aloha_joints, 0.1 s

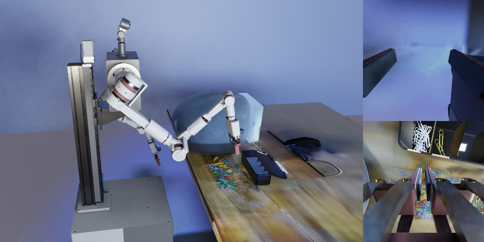R joints 138 -91 -79 -88 -7 124 -19, 611 -338 83, 20 3 -98, 12 -99 0, 6. L joints -51 -81 103 -105 8 48 -20, 284 432 -336, 30 0 -95, 1 -100 0, 78. Torso joints 476. Base. Camera 25 -1959 873, 17 92 -34, 98 -18 0
[-0.886, -1.411, 1.790, -1.825, 0.134, 0.832, -0.348, 1.00, 2.410, -1.594, -1.375, -1.533, -0.130, 2.159, -0.334, 0.08, 0.476, 0.000, 0.000, 0.000]

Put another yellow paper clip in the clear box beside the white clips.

[-0.886, -1.411, 1.790, -1.825, 0.134, 0.832, -0.348, 1.00, 2.386, -1.601, -1.375, -1.567, -0.129, 2.168, -0.329, 0.07, 0.476, 0.000, 0.000, 0.000]
